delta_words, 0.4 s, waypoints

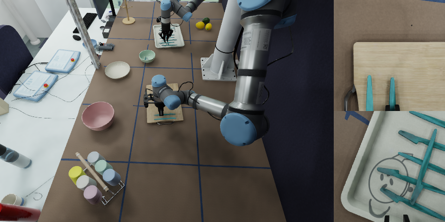R -8 926 1404, 0 100 0, 88 0 48, 22. L -38 965 642, 1 100 0, -8 0 100, 9. Camera 994, 0 82 57, 100 0 0

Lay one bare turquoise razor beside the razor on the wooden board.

R right 23 down 11 away 21 cw 19 close 1 L right 0 tipaway 0 close 9
